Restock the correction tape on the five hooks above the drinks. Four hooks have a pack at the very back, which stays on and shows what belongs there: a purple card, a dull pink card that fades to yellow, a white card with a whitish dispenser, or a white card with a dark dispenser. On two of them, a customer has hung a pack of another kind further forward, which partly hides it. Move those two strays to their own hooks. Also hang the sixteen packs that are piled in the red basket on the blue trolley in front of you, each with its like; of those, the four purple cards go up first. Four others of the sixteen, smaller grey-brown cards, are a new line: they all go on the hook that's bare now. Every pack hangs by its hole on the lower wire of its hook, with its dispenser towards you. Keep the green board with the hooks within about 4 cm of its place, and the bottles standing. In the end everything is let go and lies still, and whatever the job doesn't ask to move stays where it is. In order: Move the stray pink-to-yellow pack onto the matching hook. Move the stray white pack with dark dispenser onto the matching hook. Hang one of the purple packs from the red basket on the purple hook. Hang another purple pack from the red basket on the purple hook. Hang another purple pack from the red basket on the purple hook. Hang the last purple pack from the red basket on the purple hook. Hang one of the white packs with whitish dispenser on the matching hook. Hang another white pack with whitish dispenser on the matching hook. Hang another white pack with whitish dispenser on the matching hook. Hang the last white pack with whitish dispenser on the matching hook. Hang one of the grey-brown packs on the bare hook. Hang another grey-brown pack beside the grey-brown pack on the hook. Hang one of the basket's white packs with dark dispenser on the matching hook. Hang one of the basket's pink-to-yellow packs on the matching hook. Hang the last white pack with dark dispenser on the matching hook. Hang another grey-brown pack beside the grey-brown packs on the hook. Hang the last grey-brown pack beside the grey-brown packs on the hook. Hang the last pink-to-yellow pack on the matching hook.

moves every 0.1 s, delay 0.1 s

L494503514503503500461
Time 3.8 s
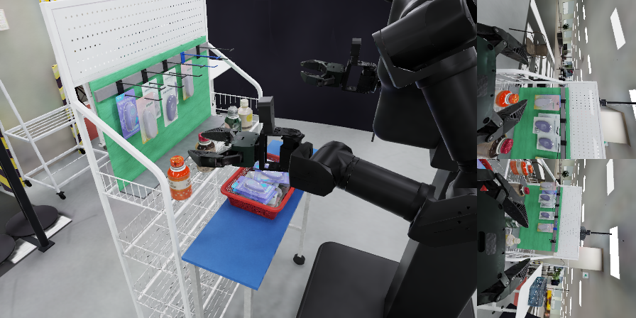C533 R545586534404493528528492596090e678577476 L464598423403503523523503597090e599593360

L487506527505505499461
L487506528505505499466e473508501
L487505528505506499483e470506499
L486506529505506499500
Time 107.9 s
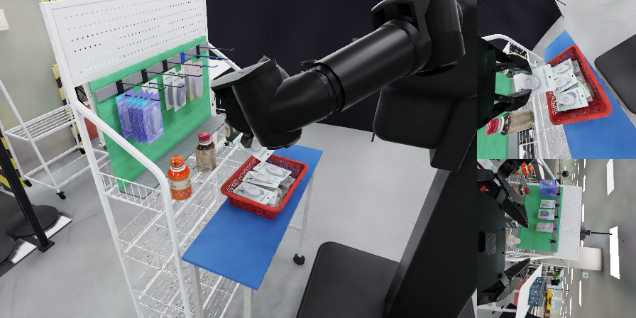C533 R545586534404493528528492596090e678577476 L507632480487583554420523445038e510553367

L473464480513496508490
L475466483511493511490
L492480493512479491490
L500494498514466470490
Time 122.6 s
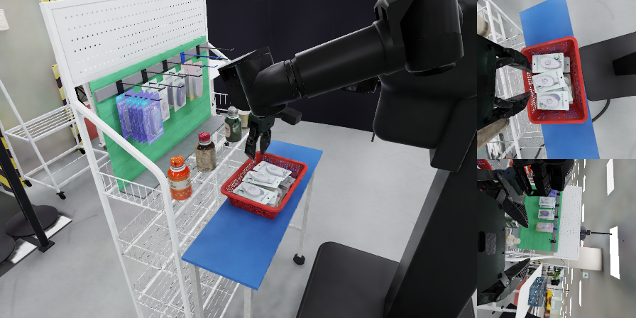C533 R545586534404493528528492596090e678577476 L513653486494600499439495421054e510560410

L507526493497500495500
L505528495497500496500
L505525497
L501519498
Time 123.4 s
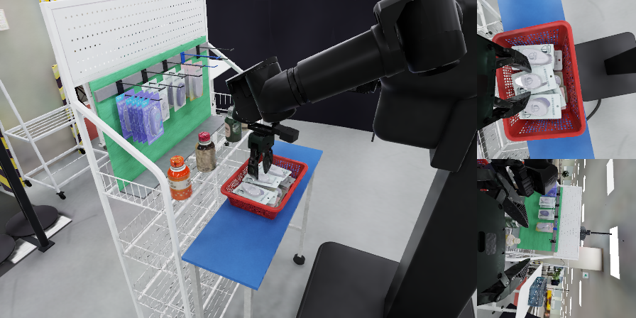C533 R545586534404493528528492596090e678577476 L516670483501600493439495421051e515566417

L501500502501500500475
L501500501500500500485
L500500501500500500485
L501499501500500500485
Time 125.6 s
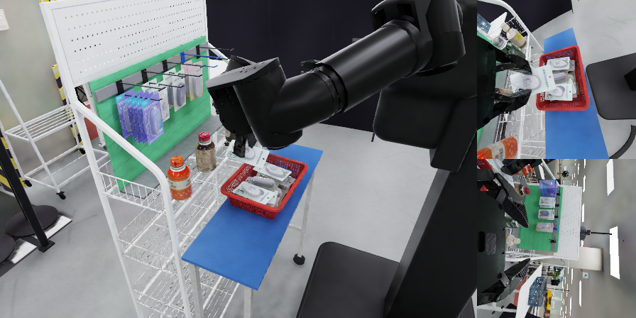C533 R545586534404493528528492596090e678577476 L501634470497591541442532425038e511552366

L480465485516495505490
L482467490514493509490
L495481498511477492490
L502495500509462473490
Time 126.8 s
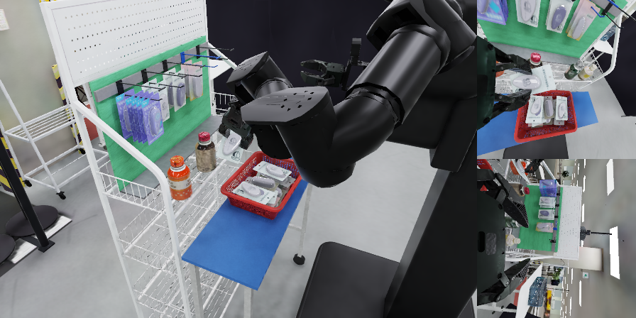C533 R545586534404493528528492596090e678577476 L493621464486579559588537471038e525558348

L496495502508456469490e519559530
L494496500508454468490e532578549
L491488499511469486490
L484479497511483506490
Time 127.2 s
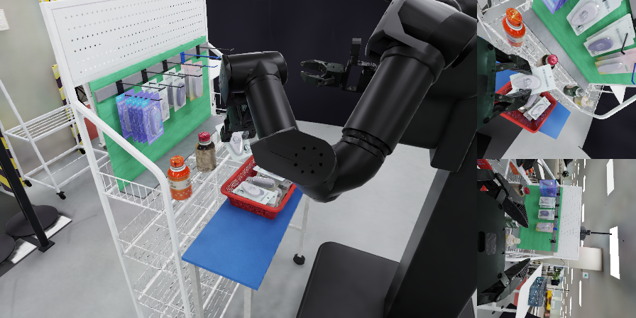C533 R545586534404493528528492596090e678577476 L494620465485580559597499525038e530578360

L487474499509489514490
L492475502508490514490e519501482
L491475502509490514490e517497479
L491478500508491514490
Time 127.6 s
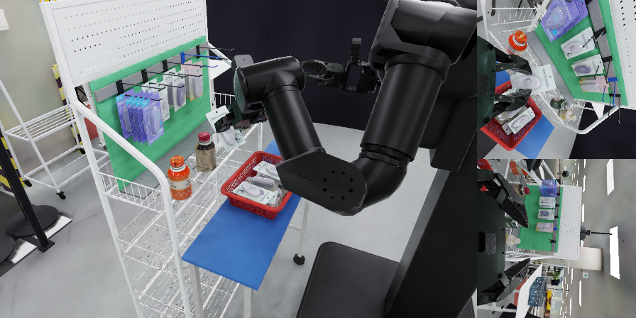C533 R545586534404493528528492596090e678577476 L487610464459565564588509547038e541584356

L492480502508491513490
L489480503508490513490
L487484506507489513490
L486487509507489513490
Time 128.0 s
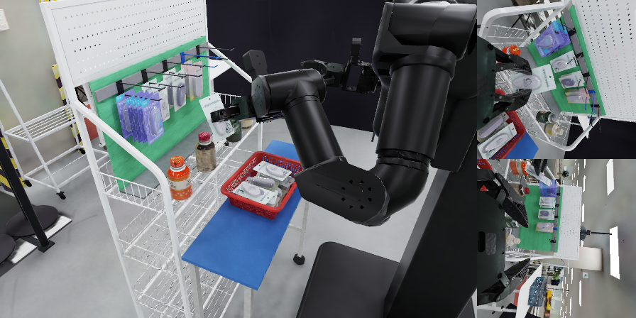C533 R545586534404493528528492596090e678577476 L481601464437547562576521562038e549586353

L483491512508489511490
L479496513507488510490
L478499513506488510490
L481499513505490508490
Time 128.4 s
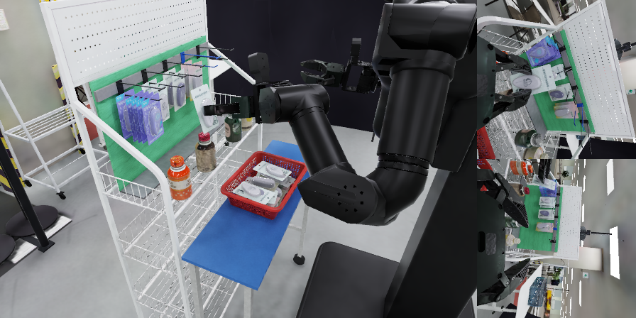C533 R545586534404493528528492596090e678577476 L472596468420528553559526576038e553591358

L484501510504492506490
L491499506503496504490
L493501505502497503490
L490499504502496503490
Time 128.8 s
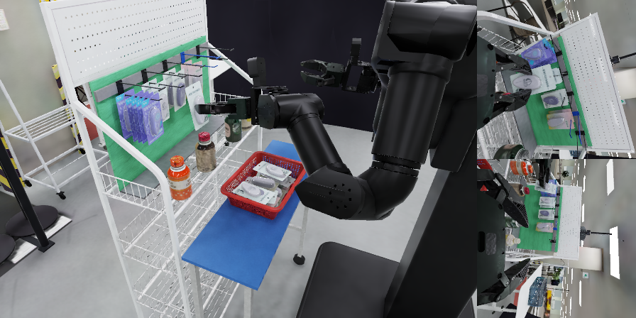C533 R545586534404493528528492596090e678577476 L466596472413518546550527583038e553595365

L491499505502496503490
L492498504502496503490
L493499504502496503490
L493499503502497503490
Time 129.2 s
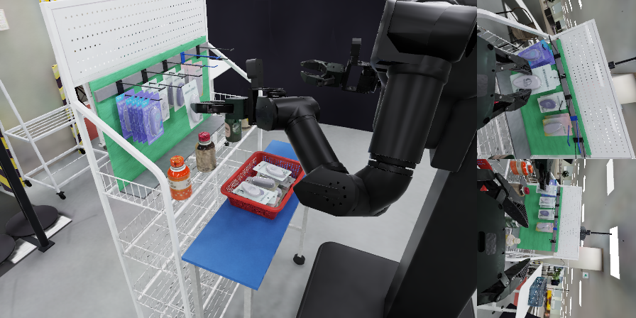C533 R545586534404493528528492596090e678577476 L463595473410513542544527586038e553596369

L493500503502497502490
L494500502501497502490
L498499502
hold
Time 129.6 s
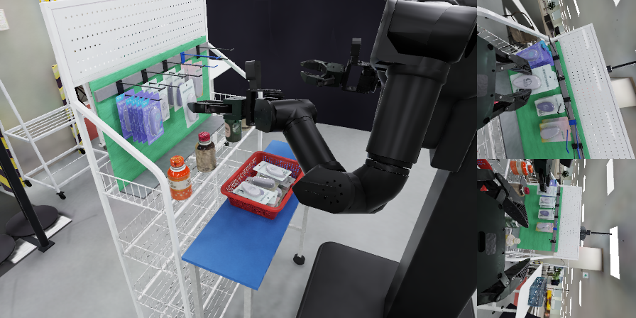C533 R545586534404493528528492596090e678577476 L461595474408510538540526588038e553597372

hold
hold
L497500502
L496501503
L495501503
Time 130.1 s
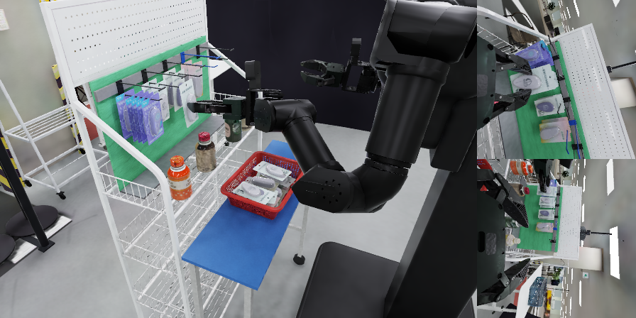C533 R545586534404493528528492596090e678577476 L460595474408509538539526588038e553597372

L496501502
L496501502
L495502502
L494502503
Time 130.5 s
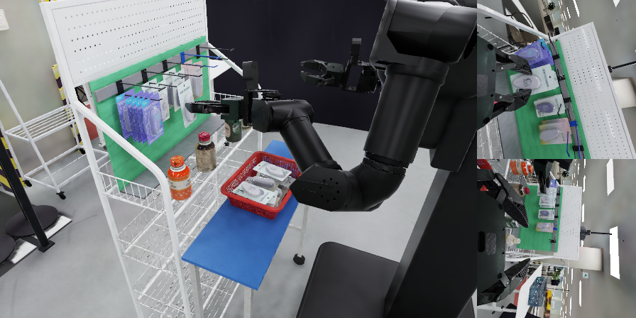C533 R545586534404493528528492596090e678577476 L459596475408509538539527588038e552597373

L494503503
L496502502
L498501501
hold
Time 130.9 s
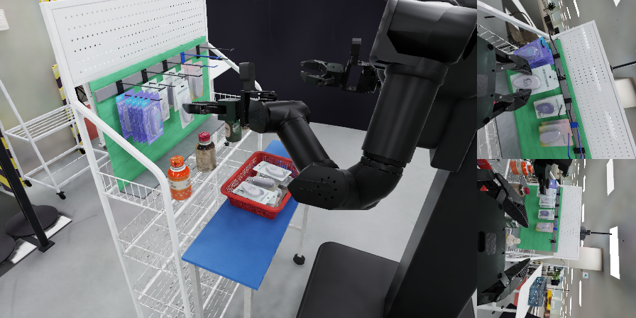C533 R545586534404493528528492596090e678577476 L457597476408509538539527588038e551597375

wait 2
L496502502
L492503504
L484503507
L480501509
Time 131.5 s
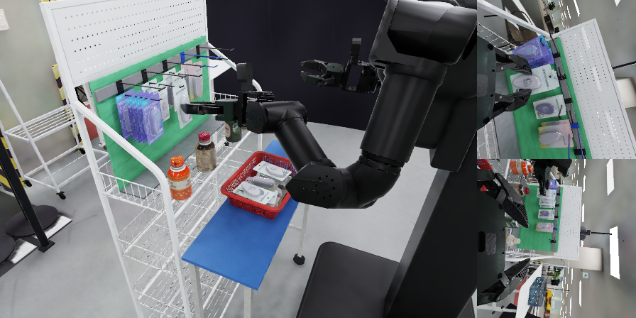C533 R545586534404493528528492596090e678577476 L454597477408509538539526588038e550597376

L480500508
L488500504
L490501503
L490501504
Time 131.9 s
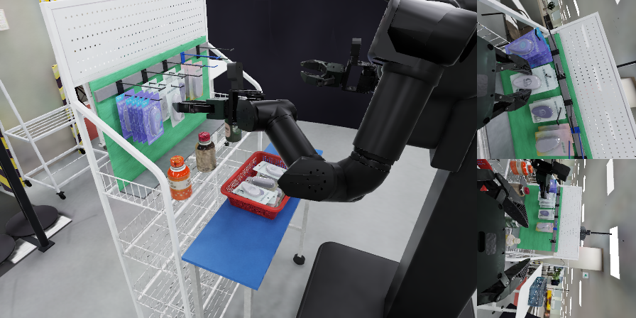C533 R545586534404493528528492596090e678577476 L449597480408509538539527588038e547597380

L490500504
L492500503
L493500502
L493500502
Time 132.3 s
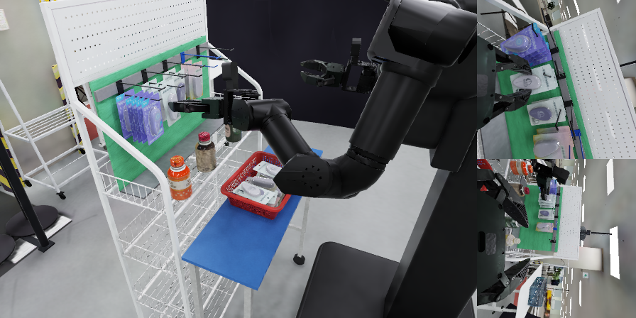C533 R545586534404493528528492596090e678577476 L445598481408509538539527588038e545596382

L492500503
L493500503
L496500501501500500517
L499500500501500500517
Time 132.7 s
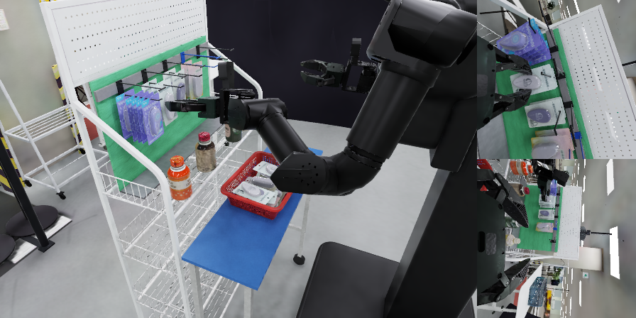C533 R545586534404493528528492596090e678577476 L442598483408509538539526588039e543596384

L499501499500500499515
L500502499500500499506
hold
hold
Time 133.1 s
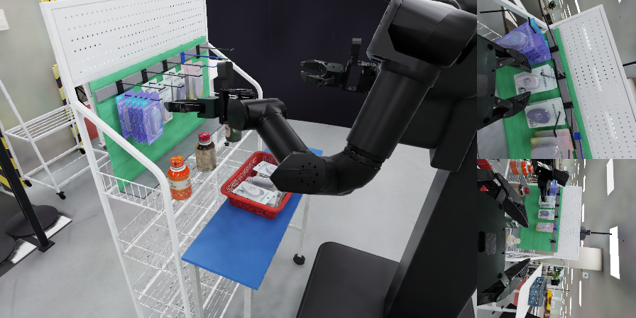C533 R545586534404493528528492596090e678577476 L442598483408509538539526588054e543596384

hold
hold
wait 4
L511501495
L522501491
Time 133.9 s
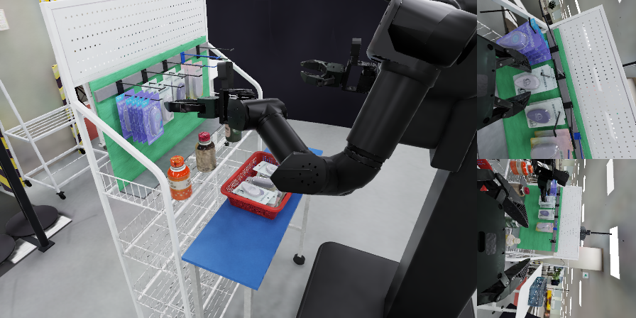C533 R545586534404493528528492596090e678577476 L442598483408509538539525588054e544596384

L531503488499501499500
L534503488498503497500
L535503487498504496500
L523500491499502498500
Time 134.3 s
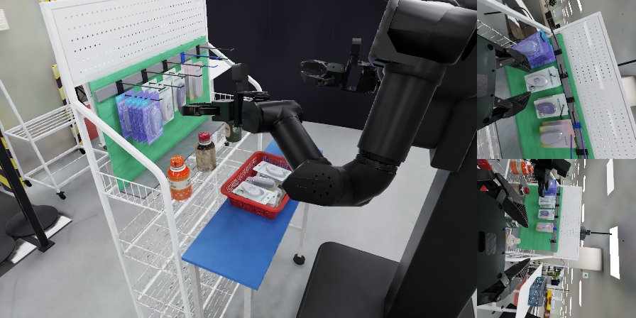C533 R545586534404493528528492596090e678577476 L453599478409512540542526587054e549597376

L524503493498505495500
L530507492496509491500
L526504491496508493500
L525504492495509492500
